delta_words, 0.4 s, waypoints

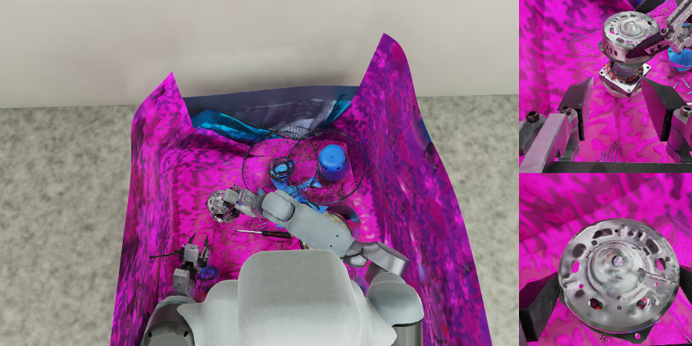R -141 1437 359, -67 71 22, 31 0 95, 89. L -194 1368 227, 14 55 82, 98 0 -17, 40. Camera 1583, 0 95 31, 100 0 0

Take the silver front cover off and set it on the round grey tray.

R left 2 up 71 away 2 tipleft 1 close 40 L right 0 tipaway 0 close 1
